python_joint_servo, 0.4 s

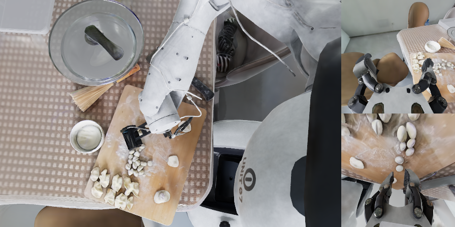R joints -9 -50 -18 -109 -6 42 63, 299 -135 33, 0 0 -100, 53 -85 0, 27. L joints 127 -79 -94 -136 78 -3 -15, 357 247 209, 96 -14 -24, -15 -99 0, 120. Camera 252 6 910, 3 -20 -98, -99 -15 0
right.servo_j([-0.155, -0.874, -0.314, -1.907, -0.098, 0.729, 1.106])
right.gripper.move(0.027)
left.servo_j([2.217, -1.373, -1.637, -2.379, 1.363, -0.057, -0.255])
left.gripper.move(0.120)

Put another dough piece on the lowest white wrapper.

right.servo_j([-0.192, -0.890, -0.323, -1.861, -0.106, 0.711, 1.073])
right.gripper.move(0.028)
